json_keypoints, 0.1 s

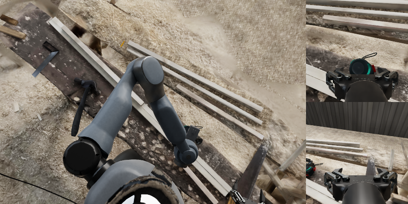R 311 -328 185, 80 23 -55, 29 -96 2, 103. L 355 0 29, 40 10 -91, 25 -97 0, 103. Camera 123 46 1211, 20 16 -97, 63 -77 0
{"right": {"points": [214.5, -354.8, 250.7, 293.4, -268.7, 183.1, 328.6, -386.7, 186.1]}, "left": {"points": [306.1, -12.4, 138.2, 369.8, -60.0, 29.2, 339.2, 59.4, 28.9]}}

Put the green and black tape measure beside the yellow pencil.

{"left": {"points": [306.1, -11.4, 129.7, 369.9, -59.0, 20.9, 339.8, 60.2, 20.5]}}
